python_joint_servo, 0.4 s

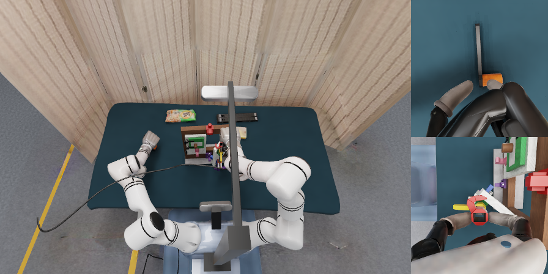R joints 158 -45 -27 -119 79 39 -50, 376 -42 330, -2 16 -99, 100 2 -2, 21, tips 14 95 117, 4 118 150, -8 78 94, -25 82 77, -43 76 77. L joints -65 -84 27 -61 -138 -47 207, 531 357 51, 1 7 -100, 91 -41 -2, 18, tips 17 96 113, 44 114 140, 34 75 79, 51 74 70, 61 80 51. Camera -129 49 1255, 51 -2 -86, -2 -100 0
right.servo_j([2.758, -0.793, -0.471, -2.085, 1.374, 0.684, -0.879])
right.gripper.move(0.021)
right.move_thumb(0.014, 0.095, 0.117)
right.move_index(0.004, 0.118, 0.150)
right.move_middle(-0.008, 0.078, 0.094)
right.move_ring(-0.025, 0.082, 0.077)
right.move_little(-0.043, 0.076, 0.077)
left.servo_j([-1.131, -1.460, 0.469, -1.071, -2.406, -0.822, 3.607])
left.gripper.move(0.018)
left.move_thumb(0.017, 0.096, 0.113)
left.move_index(0.044, 0.114, 0.140)
left.move_middle(0.034, 0.075, 0.079)
left.move_ring(0.051, 0.074, 0.070)
left.move_little(0.061, 0.080, 0.051)

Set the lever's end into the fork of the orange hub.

right.gripper.move(0.000)
right.move_index(0.004, 0.118, 0.149)
left.servo_j([-1.113, -1.501, 0.464, -0.994, -2.432, -0.784, 3.599])
left.gripper.move(0.024)
left.move_thumb(0.017, 0.097, 0.113)
left.move_index(0.044, 0.113, 0.140)
